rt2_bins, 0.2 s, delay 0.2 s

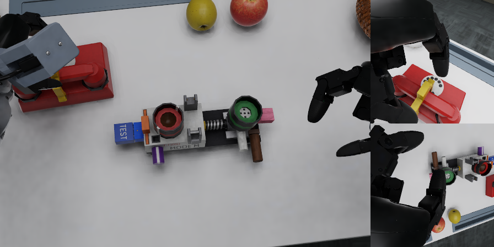R 227 -170 218, -37 59 -72, 90 43 -12, 45, tips 3 55 130, 1 109 124, -41 42 60. L 403 204 139, 2 -47 -88, -100 -3 -1, 60, tips 1 -50 121, -3 -123 127, -40 -49 61. Camera 54 30 776, 34 -3 -94, -8 -100 0

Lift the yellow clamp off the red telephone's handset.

0 128 128 128 128 128 128 123 128 128 128 128 128 128 128 128 128 130 131 125 130 128 132 78 128 128 128 128 128 128 128 128 128
